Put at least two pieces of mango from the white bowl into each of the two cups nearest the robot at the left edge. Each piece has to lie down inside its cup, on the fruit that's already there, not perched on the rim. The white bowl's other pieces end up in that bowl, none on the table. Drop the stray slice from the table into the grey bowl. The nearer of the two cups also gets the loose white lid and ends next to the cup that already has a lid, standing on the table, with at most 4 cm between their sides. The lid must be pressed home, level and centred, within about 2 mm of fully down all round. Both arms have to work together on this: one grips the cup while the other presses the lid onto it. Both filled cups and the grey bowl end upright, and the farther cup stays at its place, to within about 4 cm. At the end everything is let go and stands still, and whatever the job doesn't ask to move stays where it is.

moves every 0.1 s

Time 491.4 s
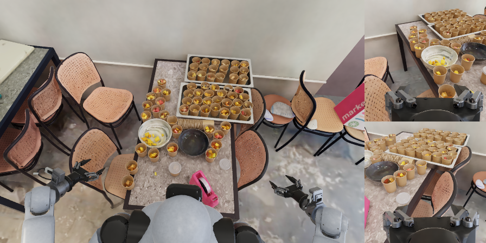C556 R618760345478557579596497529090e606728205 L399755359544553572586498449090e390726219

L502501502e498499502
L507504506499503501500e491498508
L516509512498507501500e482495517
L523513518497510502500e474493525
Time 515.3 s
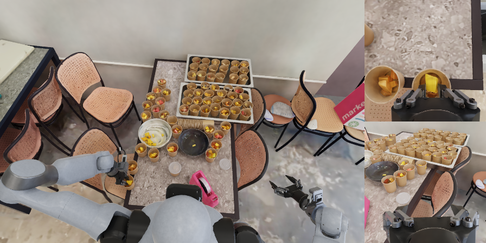C556 R618760345478557579596497529090e606728205 L428809356525597495495497400024e375670306

L498500502
hold
hold
hold
hold
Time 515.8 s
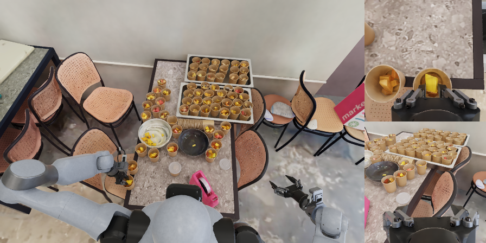C556 R618760345478557579596497529090e606728205 L427809356524597496495497400024e375670306

L500500500500500500514
L500500500500500500509
L500500500500500500506
hold
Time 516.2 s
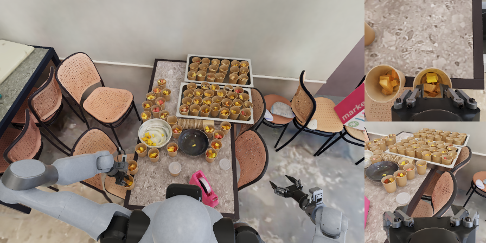C556 R618760345478557579596497529090e606728205 L427809356524597496495497400033e375670306

hold
hold
L500481503
L500463506
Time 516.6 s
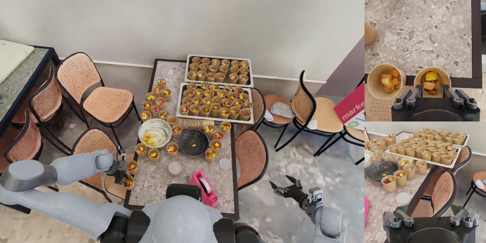C556 R618760345478557579596497529090e606728205 L427807356524597495496496400033e375669305

L505460521
L509467530
L509470538
L509471538
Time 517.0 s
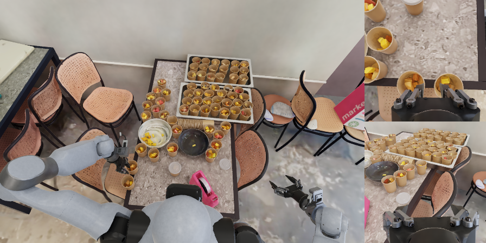C556 R618760345478557579596497529090e606728205 L431791369525597496495497400033e379662306

L505484523
L501496508
L500501498
hold
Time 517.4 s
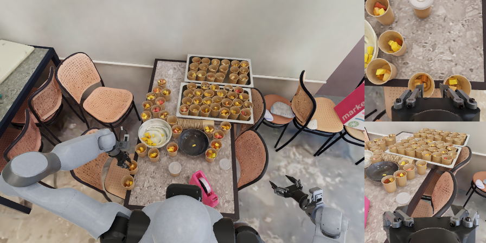C556 R618760345478557579596497529090e606728205 L432788373524597496495497400033e382661309

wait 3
L499501505500498500500e502499504
L496502518500494500500e507498514
L492505538500490500500e513498527
L492508557501486500500e520501540
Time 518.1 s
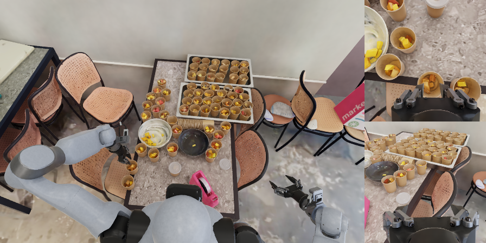C556 R618760345478557579596497529090e606728205 L431789379526597497504496400033e384660314

L497511571502484499500e525507549
L506515579503484497500e529514554
L516520583504484496500e532523556
L526524581504484494500e532530554
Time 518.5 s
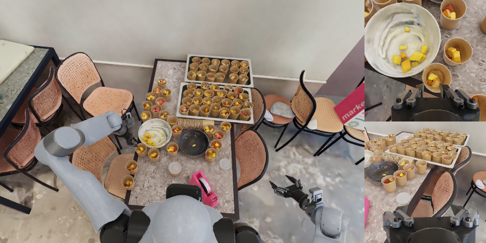C556 R618760345478557579596497529090e606728205 L435795409530595507527498404033e396665335

L534525573504486493500e531535548
L534525560503488493500e527535538
L529521544502491494500e521530528
L517513526502495496500e513519516
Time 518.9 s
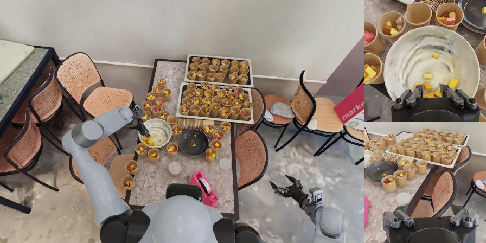C556 R618760345478557579596497529090e606728205 L450805434539591516545497411033e408679351

L506505511e505508506
L500501504
L500500502
hold
